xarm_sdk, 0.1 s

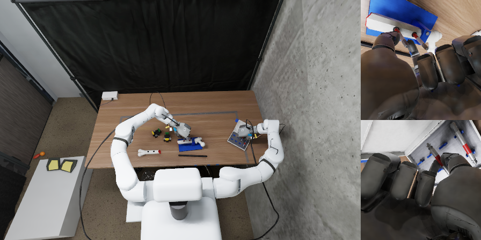R 472 -509 64, 19 -32 -93, -60 -79 15, 5, tips -55 -157 227, -54 -168 228, -30 -144 134, -9 -147 131, 10 -154 123. L 466 -43 126, 25 -5 -97, -21 -98 0, 16, tips -58 155 221, -57 179 222, -30 153 127, -9 155 123, 10 161 115. Camera -190 -2 1392, 54 -2 -84, -5 -100 -1
right.set_servo_cartesian([471.6, -509.2, 63.9, 170.8, -19.7, -33.9])
right.set_gripper_position(45)
right.move_thumb(-55.0, -156.6, 226.7)
right.move_index(-54.0, -168.5, 228.1)
right.move_middle(-29.8, -144.2, 134.0)
right.move_ring(-9.2, -147.1, 130.7)
right.move_little(9.9, -153.6, 122.5)
left.set_servo_cartesian([466.0, -42.6, 126.4, -179.7, -15.0, -11.9])
left.set_gripper_position(141)
left.move_thumb(-58.2, 154.7, 221.3)
left.move_index(-57.0, 179.0, 222.4)
left.move_middle(-29.9, 153.2, 127.3)
left.move_ring(-9.0, 154.6, 123.4)
left.move_little(10.3, 160.6, 115.2)

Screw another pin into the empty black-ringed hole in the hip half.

right.set_servo_cartesian([471.6, -509.1, 63.8, 170.7, -19.8, -33.9])
right.set_gripper_position(22)
right.move_thumb(-55.1, -156.5, 226.8)
left.set_servo_cartesian([464.0, -44.9, 127.4, -180.2, -14.8, -12.0])
left.set_gripper_position(162)
left.move_thumb(-58.0, 155.1, 221.1)
left.move_index(-56.9, 178.6, 222.3)
